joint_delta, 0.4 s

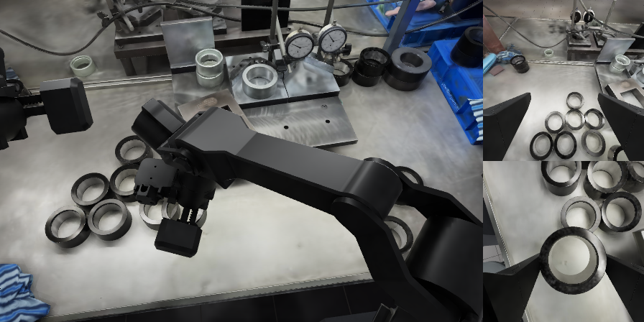R joints 45 103 79 -51 -8 -27, 260 63 95, 9 29 -95, 96 -29 0, 71. L joints 1 69 74 -44 0 -1, 351 238 289, 78 2 -62, 4 -100 1, 86. Camera 10 -11 628, 54 -6 -84, -12 -99 -1

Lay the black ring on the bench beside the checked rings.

R602471376627537655488
